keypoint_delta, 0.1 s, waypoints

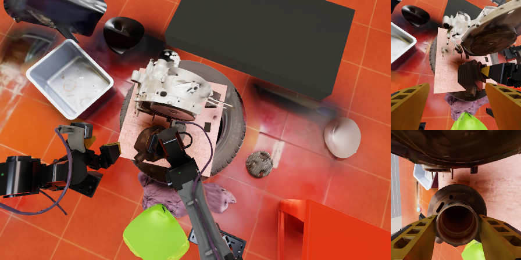R -120 711 102, -46 76 45, 81 57 -14, 62. L -286 621 89, 39 69 61, 92 -30 -24, 93. Camera 834, 0 98 20, 100 0 0

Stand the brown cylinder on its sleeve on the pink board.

R532511497504489499429454514 L533535464499468527503489511
